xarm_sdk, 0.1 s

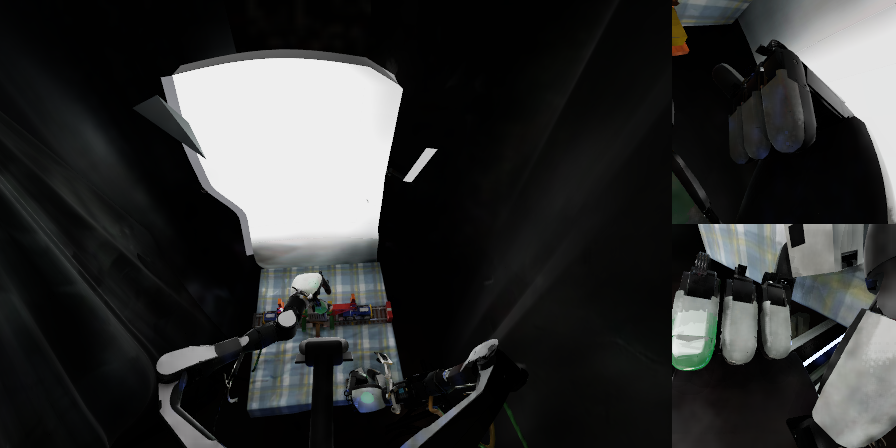R 277 -95 16, 32 13 -94, 36 -93 0, 54, tips 51 117 67, 60 39 74, 27 85 -6, 44 78 -15, 57 75 -29. L 496 -5 144, 6 -85 -52, 100 3 8, 34, tips 37 -102 73, 42 -46 79, 19 -77 4, 34 -75 -9, 48 -74 -22. Camera -47 -45 1183, 64 0 -77, -3 -100 -3
right.set_servo_cartesian([277.0, -94.8, 15.9, -179.9, -20.1, 21.3])
right.set_gripper_position(484)
right.move_thumb(51.1, 117.4, 67.4)
right.move_index(60.1, 39.1, 73.7)
right.move_middle(27.3, 84.9, -5.9)
right.move_ring(44.1, 78.3, -15.1)
right.move_little(57.3, 75.4, -29.1)
left.set_servo_cartesian([495.9, -4.6, 144.0, 171.6, 58.2, 84.3])
left.set_gripper_position(305)
left.move_thumb(37.4, -102.4, 72.7)
left.move_index(41.6, -45.8, 78.9)
left.move_middle(19.3, -76.6, 3.8)
left.move_ring(34.3, -75.4, -8.6)
left.move_little(48.1, -74.3, -22.3)

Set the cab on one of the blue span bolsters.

right.set_servo_cartesian([277.0, -94.7, 15.8, -179.8, -20.1, 21.3])
right.set_gripper_position(177)
right.move_thumb(51.7, 112.7, 66.8)
right.move_index(60.3, 43.9, 72.6)
right.move_middle(27.3, 84.9, -6.0)
left.set_servo_cartesian([495.9, -4.6, 144.0, 171.5, 58.1, 84.3])
left.set_gripper_position(355)
left.move_thumb(37.5, -101.8, 72.6)
left.move_index(41.6, -46.2, 78.7)
